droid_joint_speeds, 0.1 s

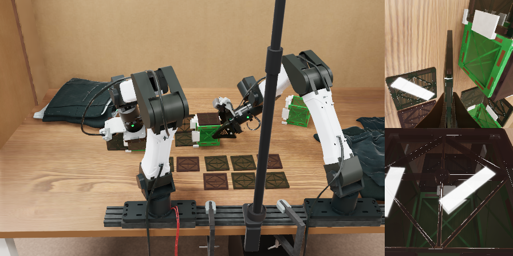R joints 26 132 83 -10 -52 -54, 387 80 41, -6 84 -53, 100 7 1, 77. L joints 25 71 40 -38 16 -71, 255 323 98, 44 -10 -89, 90 10 43, 6. Camera -862 171 862, 84 -1 -54, -1 -100 0

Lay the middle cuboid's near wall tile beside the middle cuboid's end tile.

[0.00, 0.00, 0.00, 0.00, 0.00, 0.00, 0.28, 0.75, -0.18, -0.61, 0.74, 0.72, 0.68, 1.00]
